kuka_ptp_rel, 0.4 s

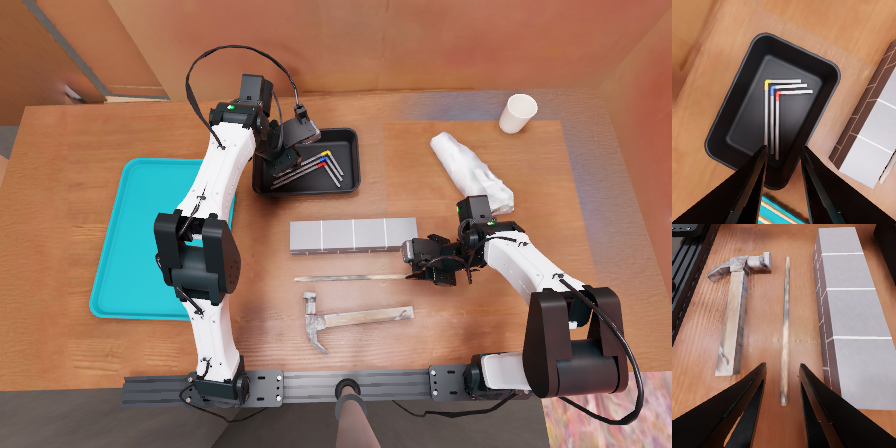R joints 3 91 44 -42 -42 -87, 235 -129 71, -2 67 -75, 100 0 -2, 34. L joints -8 126 113 -61 17 52, 482 127 143, 23 -34 -91, -89 -45 -5, 35. Camera 30 30 913, 35 0 -94, -3 -100 -1

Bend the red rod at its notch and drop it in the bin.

END
